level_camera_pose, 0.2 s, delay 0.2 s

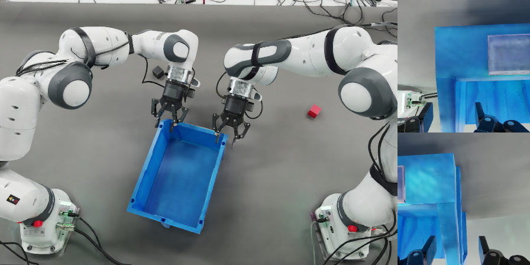R 90 1056 414, -26 49 -83, 95 -3 -32, 52. L -133 1063 479, -27 47 -84, 95 0 -31, 52. Camera 1174, 0 92 40, 100 0 0
R522764353474549417595497468052 L467766370473547416595500469052

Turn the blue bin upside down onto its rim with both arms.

R521766351474548416596499470048 L466766369473549417595500470048
